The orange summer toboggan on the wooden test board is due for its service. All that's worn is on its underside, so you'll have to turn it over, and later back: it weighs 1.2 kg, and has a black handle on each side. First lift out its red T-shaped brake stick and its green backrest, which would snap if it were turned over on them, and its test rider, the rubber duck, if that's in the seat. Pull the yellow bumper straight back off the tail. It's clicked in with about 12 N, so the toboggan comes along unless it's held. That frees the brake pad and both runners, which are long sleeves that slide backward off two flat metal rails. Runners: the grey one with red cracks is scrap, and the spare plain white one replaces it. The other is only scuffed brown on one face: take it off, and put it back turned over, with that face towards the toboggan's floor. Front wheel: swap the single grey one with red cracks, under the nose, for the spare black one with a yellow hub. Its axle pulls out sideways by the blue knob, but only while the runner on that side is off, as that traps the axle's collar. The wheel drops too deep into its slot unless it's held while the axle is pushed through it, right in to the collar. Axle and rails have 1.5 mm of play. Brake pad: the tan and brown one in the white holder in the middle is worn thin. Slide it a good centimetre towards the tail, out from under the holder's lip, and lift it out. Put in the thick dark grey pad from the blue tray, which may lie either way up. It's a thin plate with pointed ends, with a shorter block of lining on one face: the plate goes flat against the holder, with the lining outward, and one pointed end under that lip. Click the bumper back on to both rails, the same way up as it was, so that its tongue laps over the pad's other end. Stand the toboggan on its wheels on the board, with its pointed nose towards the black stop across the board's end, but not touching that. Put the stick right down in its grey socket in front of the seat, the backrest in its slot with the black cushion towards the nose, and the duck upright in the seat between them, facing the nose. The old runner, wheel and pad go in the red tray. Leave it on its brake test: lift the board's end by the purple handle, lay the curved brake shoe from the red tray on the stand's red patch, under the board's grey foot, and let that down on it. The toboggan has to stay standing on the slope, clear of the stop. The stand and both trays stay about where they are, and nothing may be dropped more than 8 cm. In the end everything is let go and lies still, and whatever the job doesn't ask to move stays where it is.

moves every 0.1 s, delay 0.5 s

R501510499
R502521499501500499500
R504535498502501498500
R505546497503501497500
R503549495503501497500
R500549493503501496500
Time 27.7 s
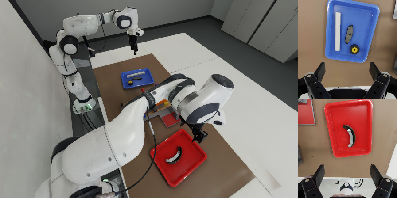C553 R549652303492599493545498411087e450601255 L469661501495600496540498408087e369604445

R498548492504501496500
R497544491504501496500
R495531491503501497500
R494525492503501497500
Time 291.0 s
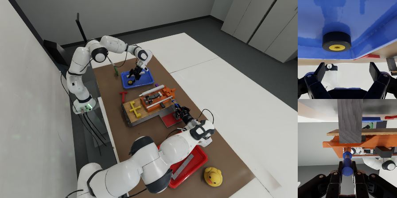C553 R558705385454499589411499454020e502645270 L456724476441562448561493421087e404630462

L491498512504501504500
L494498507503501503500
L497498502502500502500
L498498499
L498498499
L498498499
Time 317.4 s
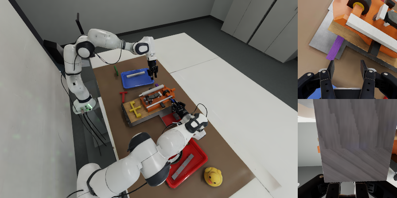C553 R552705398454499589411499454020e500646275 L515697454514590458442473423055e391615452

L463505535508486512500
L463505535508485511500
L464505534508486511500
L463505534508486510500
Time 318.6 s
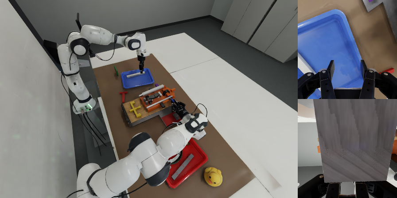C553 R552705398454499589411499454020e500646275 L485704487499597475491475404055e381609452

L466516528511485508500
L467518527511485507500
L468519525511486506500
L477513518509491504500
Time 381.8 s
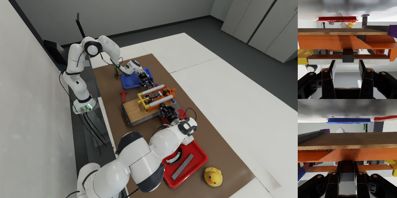C553 R529708389453499588412499453025e492631271 L508705433543499410590500543049e394624468

L508506491
L508506490
L507506492502500498500
L506505495502500498500
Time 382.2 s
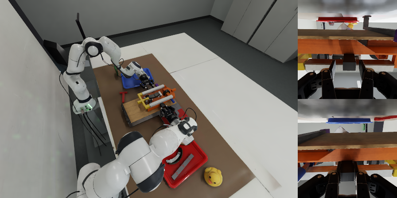C553 R529708389453499588412499453025e492631271 L509706429543499410590501543049e395624467

L505505498502500498500
L505505499503500498500
L504505499503500498500
L504505498503500498500
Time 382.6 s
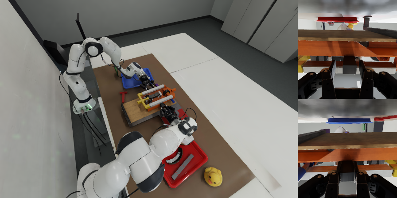C553 R529708389453499588412499453025e492631271 L510706427543499410590502543049e396624467

L503505499502500498500
L503505499
L503505499502500498460
L503505499502500498460
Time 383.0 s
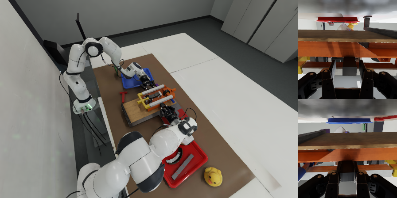C553 R529708389453499588412499453025e492631271 L510706427543499410590502543049e396625467

L503505499502500498460
L503504499502500498468
L501504498502500499475
L501504498502500499475
L501504498502500499475
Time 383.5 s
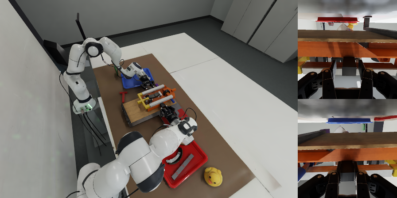C553 R529708389453499588412499453025e492631271 L510706427543499410590502543039e396625467

L501504498
L501504498
L501504498
L501504498
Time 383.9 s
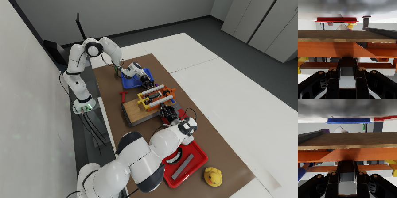C553 R529708389453499588412499453025e492630270 L511706427543499410590501543025e396624466

L501504498
L501504498
L501504498
L501504498
L501504498
L501504498
L501504498
L501504498
L501504498
L501504498
L501504498
L501504498
L501504498
R501491500 L500493499
R501482499501500499490 L500482499501500499490
R500472499502500497490 L499471499502500497490
R499461499503500495490 L497461500503500495490
R497455499506500488490 L495455499506500488490
R495452499510500482490 L493451499509500482490
R493455497512500478490 L490453498511500478490
R490459496513500477490 L488456497511500476490
R489463496514500476490 L486459496511500476490
R488465496514500476490 L485460495511500475490
R488467496515500476490 L485461496511500475490
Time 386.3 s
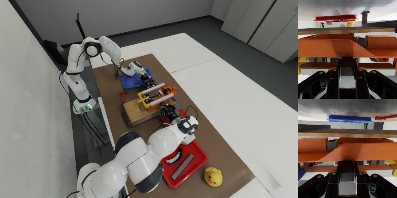C553 R531701389453500588412509453025e489627270 L512700427543500410590491543025e394622465

R488468496515500476490 L484462496511500475490
R488469497515500476490 L484463496511500475490
R488470497515500476490 L484464497511501475490
R488469497515501476490 L484463497511501475490
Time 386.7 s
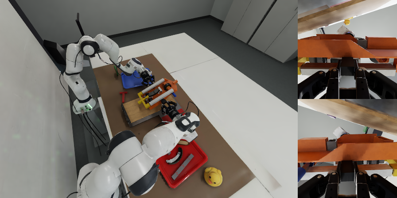C553 R530693389453502588416531455025e485623268 L512693426543500410585468541025e392619462

R488468498515501476490 L485462498511501475490
R488467498515501476490 L485461498511500475490
R488466498515501476490 L485460498511500475490
R489467498515501476490 L484460498511500475490
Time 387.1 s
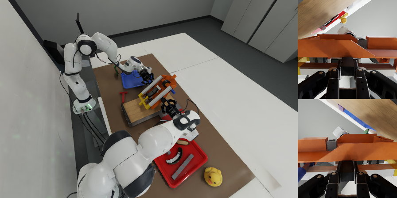C553 R530687388453504588428556460025e482619267 L510687425543500410574443535025e389616459

R489468498515501476490 L484461498511500476490
R489468498515501476490 L484462498511500476490
R489469498515501476490 L484463497511500476490
R490473498515501476490 L484466497511500475490
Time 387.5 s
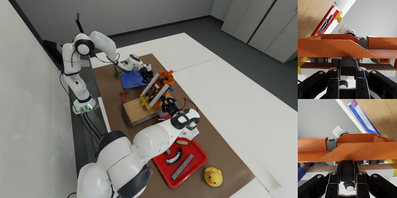C553 R528681387454504589445577467025e478616266 L509682425542500409557422526025e386614457

R490476499516502476490 L484469497511500475490
R491479499516502476490 L484473497511500476490
R491480499515502476490 L484475497511500476490
R492482499515502476490 L485477497510500476490
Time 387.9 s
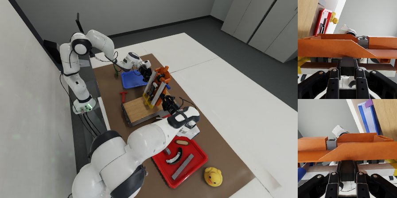C553 R527675386454505589466591477025e474613265 L508676424542501409535408516025e383611455

R493483500515502476490 L485478498510500476490
R494484500516502476490 L485480498510500476490
R494486501516502476490 L485481498511499476490
R495488501516503476490 L485484498511499476490
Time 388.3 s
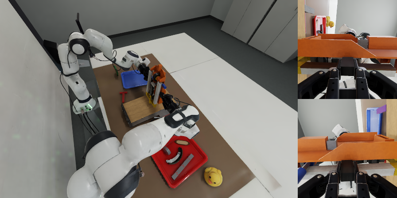C553 R525671385455505589493599491025e470610264 L507672423542501409508400502025e381610453

R495490501516503476490 L485487498511499476490
R496493501516503476490 L485491498510499475490
R497495502517504476490 L486494498510499475490
R498498502517504476490 L486497498510500475490
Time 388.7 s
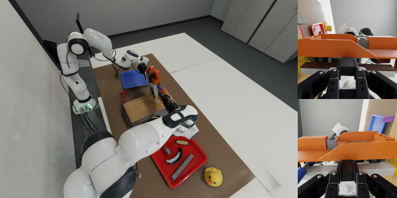C553 R524670385455506589515599501025e468609263 L506671423541501409485401492025e380609452

R499500502517504477490 L487500498510500476490
R499503502517504477490 L488503498510500476490
R500505503516504477490 L489506499510500476490
R501509503516504476490 L490511499510500476490
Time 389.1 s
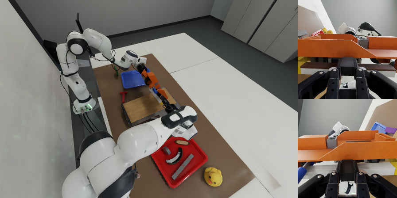C553 R522672384455506589539591514025e467609263 L505672422542502409461410481025e380609451

R503512504517504476490 L492514499510500476490
R504516504517503477490 L493519500510500476490
R504518505517503477490 L494522501510500476490
R504520505517503477490 L494524501510500476490
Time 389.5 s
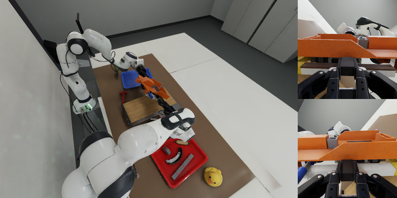C553 R520676383456505590562574526025e468609263 L503676422542502409438428470025e380609452

R504521505517503477490 L494526502510500476490
R503522505517503477490 L494527502510501476490
R503522505517502478490 L494527502510501477490
R503513506514502484490 L495517503507501483490
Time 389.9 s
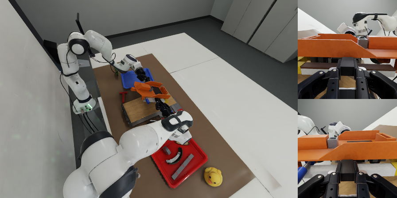C553 R518684382457506590578552534025e469610263 L501684421542502409422450463025e382610453

R503511506513502486490 L495515503507501485490
R503507506512502487490 L495511503507501487490
R503505506511502488490 L496509503507501487490
R504503506510502489490 L496507503506501489490
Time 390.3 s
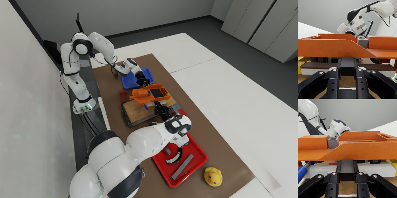C553 R518694381458505591588527539025e474613265 L501694420543501410413475458025e386613457

R504502506509502493490 L496506504504501493490
R504500507507502496490 L496504504503501495490
R504500507506502498490 L497504505502501497490
R504499508506502498490 L497503505
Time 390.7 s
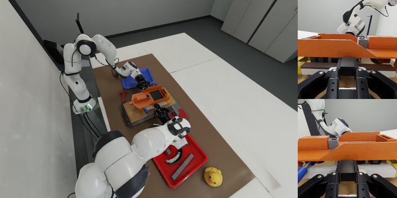C553 R517700381458504591590513541025e477615266 L500700420543500410410489457025e389616459

R505499508506502499490 L497503505
R505497508505502499490 L498501506
R506494508505502499490 L498498506
R506492509505502499490 L499496506
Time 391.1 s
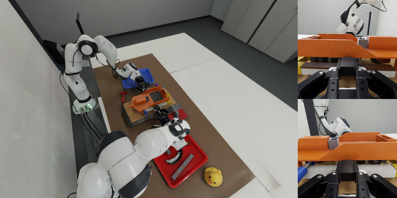C553 R517705381459503591591504541025e480617266 L500704419544500410410497456025e390617460

R506490509505502499490 L499494506
R507489509505502500490 L499493506
R507489509505502500490 L499493506
R507489509505502500490 L499493506
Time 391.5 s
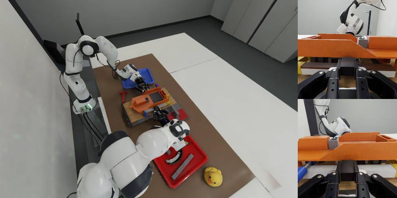C553 R517707380459503591591503541025e481618267 L500707419544500410410498456025e391618461

R507489509505502500490 L499493506
R506489509505502500490 L499493506
R506490508505502500490 L498493505
R505491505504502500490 L497495503
R505492503503501501490 L497496500
R505493502 L497496499
R505493502 L497497499
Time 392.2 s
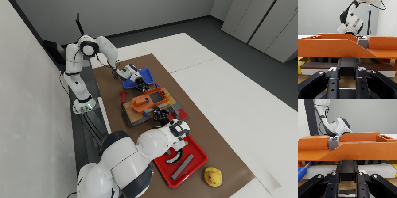C553 R517707381459503591591502541025e481618267 L500707420543500410410499457025e392619461

R505493502 L497497499
R505493501 L496497498
R505493501 L496497498
R504494501 L496497498
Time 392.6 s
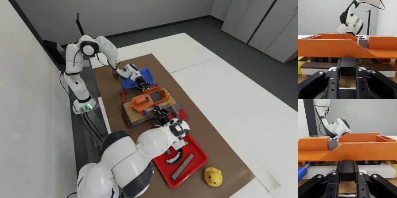C553 R517706382459501591591501541025e481618267 L500706421543500410410500457025e392619461

R504494501 L496497498
R504494501 L496497498
R504494501 L496497498
R504495501 L496497498
R504495501 L496497498
R504497500 L496498498
R504498500 L496499498
R504498500 L496500498
R504499500 L496500497
R504499500 L496500498
R504499500 L496500498
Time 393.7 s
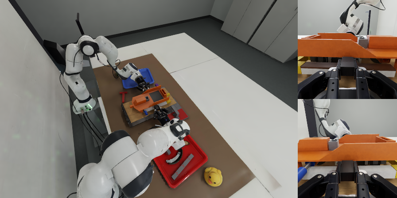C553 R517705383459500591591501541025e481619267 L500706421543500410410500457025e391618461

R504500500 L497499498
R504500500 L497499498
R504500500 L497499498
R504500500 L497499498
R504500500 L497499498
R504504500 L497503498
R504508500 L497507498
R504511500 L497510498
R505513500 L498512498
R506513500 L499513498
R506514500 L500514498
R507515500 L500515498
R507515500 L501515498
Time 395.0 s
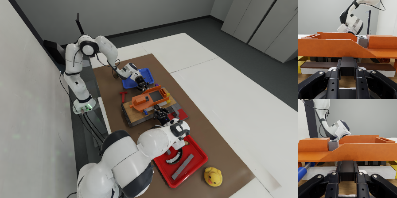C553 R517705383459499591591502541025e481619267 L500706421543501410410498457025e391618461

R507513500499502498490 L501513498500501497490
R507510500499502497490 L501511498500502497490
R507509500499502498490 L501510498500502497490
R507509500499502498490 L501510498
